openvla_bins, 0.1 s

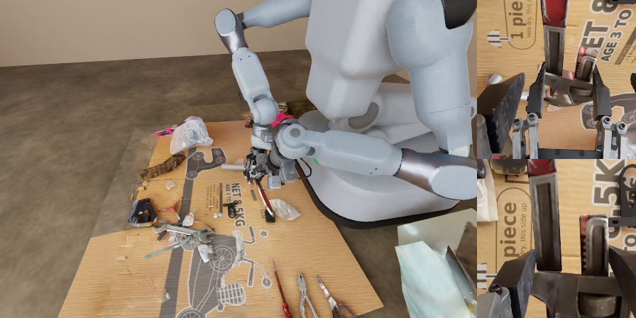R 67 89 929, -11 89 44, -97 1 -25, 53. L 84 78 855, -23 43 87, -96 5 -27, 74. Camera 796, 0 -75 -66

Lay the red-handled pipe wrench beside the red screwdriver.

128 128 127 128 128 128 95 128 127 128 128 128 128 187
